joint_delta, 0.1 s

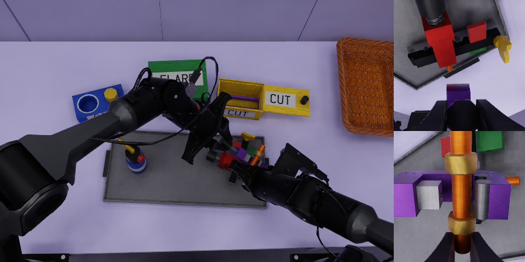R joints 42 70 -24 -16 18 83, 203 -146 107, 42 31 -85, -38 -80 -47, 12. L joints -44 116 -88 -34 50 -84, 273 -92 147, -13 -55 -82, 83 -52 22, 22. Camera -4 -6 855, 39 -4 -92, -1 -100 4

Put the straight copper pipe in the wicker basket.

R520374492529610481488 L500500500500500499478
